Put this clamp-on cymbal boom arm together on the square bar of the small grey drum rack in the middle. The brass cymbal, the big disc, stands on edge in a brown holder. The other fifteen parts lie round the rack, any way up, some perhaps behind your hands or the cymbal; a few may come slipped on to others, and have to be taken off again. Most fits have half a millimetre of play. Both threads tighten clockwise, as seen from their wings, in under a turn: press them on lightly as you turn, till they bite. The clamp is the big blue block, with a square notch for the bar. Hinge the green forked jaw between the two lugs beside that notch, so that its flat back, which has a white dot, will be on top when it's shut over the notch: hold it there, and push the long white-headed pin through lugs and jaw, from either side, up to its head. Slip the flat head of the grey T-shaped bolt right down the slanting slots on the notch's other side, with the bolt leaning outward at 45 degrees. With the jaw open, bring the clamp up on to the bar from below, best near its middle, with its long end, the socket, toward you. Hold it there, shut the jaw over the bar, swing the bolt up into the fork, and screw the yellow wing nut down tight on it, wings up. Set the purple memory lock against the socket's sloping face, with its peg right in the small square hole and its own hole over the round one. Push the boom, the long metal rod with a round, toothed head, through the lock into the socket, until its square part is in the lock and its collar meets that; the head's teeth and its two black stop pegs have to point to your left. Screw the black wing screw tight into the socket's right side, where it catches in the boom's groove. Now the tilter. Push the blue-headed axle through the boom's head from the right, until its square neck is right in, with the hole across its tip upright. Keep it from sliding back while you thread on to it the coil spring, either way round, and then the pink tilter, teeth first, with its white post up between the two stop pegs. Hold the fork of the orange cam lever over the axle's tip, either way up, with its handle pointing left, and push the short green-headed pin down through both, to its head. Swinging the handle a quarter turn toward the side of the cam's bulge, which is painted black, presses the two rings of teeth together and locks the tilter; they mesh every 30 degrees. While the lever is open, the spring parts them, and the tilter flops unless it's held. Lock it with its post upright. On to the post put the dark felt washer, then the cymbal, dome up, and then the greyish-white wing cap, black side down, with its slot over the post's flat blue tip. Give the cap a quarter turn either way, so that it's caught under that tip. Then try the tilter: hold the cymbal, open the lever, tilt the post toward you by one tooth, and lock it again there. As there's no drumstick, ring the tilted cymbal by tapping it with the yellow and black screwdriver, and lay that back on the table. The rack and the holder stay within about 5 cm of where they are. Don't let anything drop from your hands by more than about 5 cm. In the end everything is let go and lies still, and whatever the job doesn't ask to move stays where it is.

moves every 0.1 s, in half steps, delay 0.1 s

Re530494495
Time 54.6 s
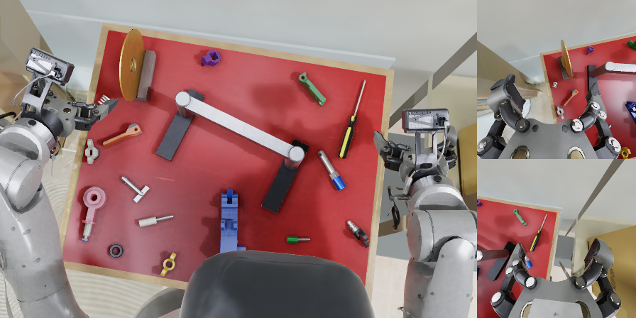C580 R579775309498561579600499503121e575766186 L434770327531560574592500461121e432762211

Re558486493
Re574480492
Re574476494
Re573472496
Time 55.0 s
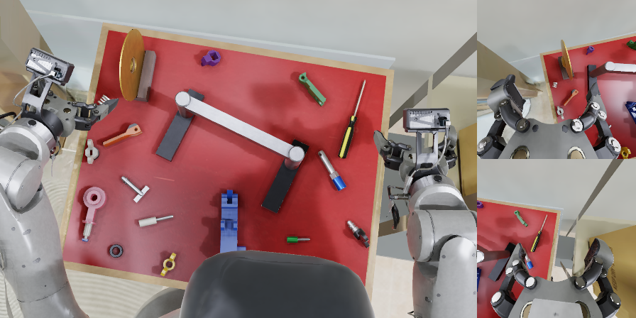C580 R578775309498561579600501502121e584763185 L434770327531560574592500461121e432762211

Re571470498
Re570466503
Re569462505
Re567460508
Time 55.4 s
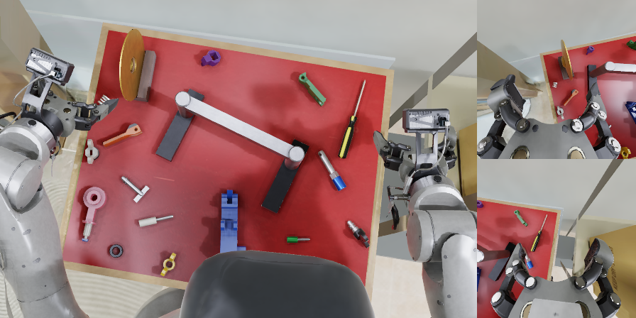C580 R578775309498561579600501502121e598757185 L434770327531560574592500461121e432762211

Re564456510
Re562454513
Re559450516
Re555448516
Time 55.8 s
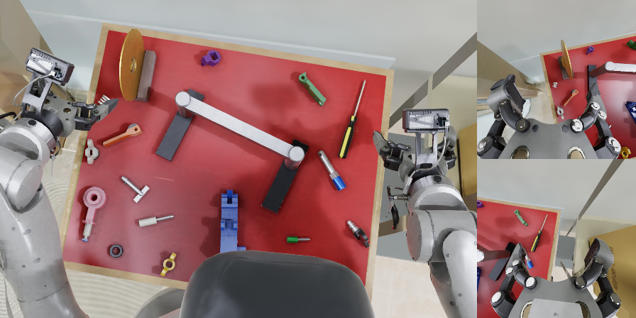C580 R578775309498561579600501502121e610749187 L434770327531560574592500461121e432762211

Re553446519
Re548446520
R504500499
hold
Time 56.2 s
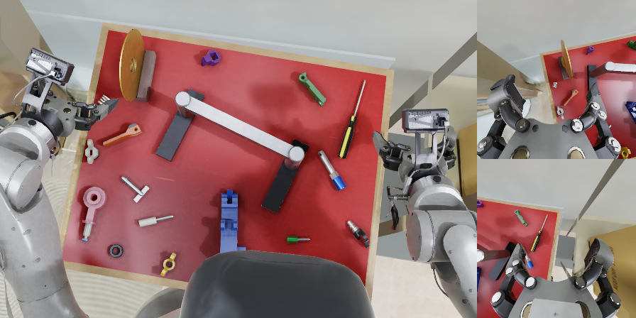C580 R578775309498561579600500503121e619740190 L434770327531560574592500461121e432762211

hold
hold
hold
R485494514503502516460
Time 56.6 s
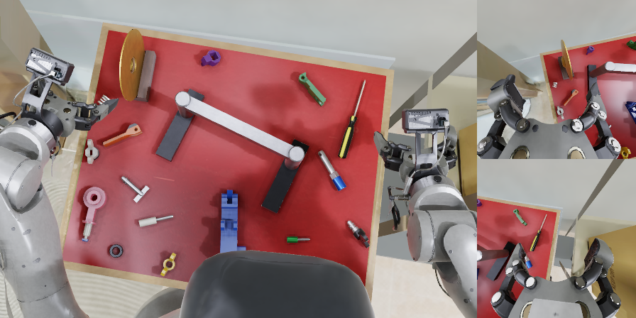C580 R579775308498561579600499503121e620739191 L434770327531560574592500461121e432762211

R469486525505506534460
R466482532507508539460
R465484535507508541460
R467486534507508541460
